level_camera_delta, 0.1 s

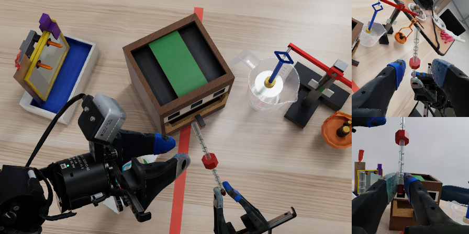R 67 625 78, -42 -45 79, 90 -11 42, 7. L 2 529 113, 89 31 33, 46 -55 -70, 32. Camera 818, 0 96 29, 100 0 0

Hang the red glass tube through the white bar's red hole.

R500500500500500500493 L512505506499500500495
